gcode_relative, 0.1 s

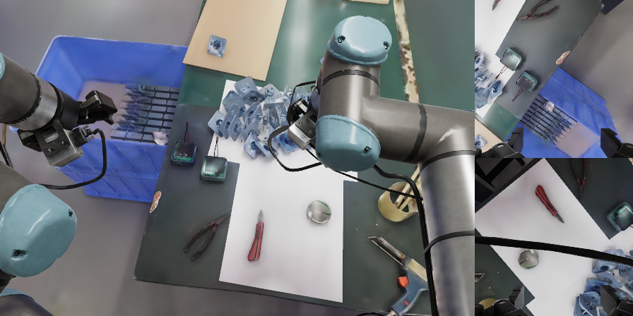R 477 -151 281, 2 0 -100, 64 76 1, 87. L 409 286 363, 32 4 -94, -58 80 -16, 88. Camera 126 -41 902, 44 7 -89, 15 -99 0

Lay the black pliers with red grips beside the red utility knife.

T1 G91 G1 X-6.4 Y16.9 Z-17.1 A0.1 B0.1 C0.4 S87.6
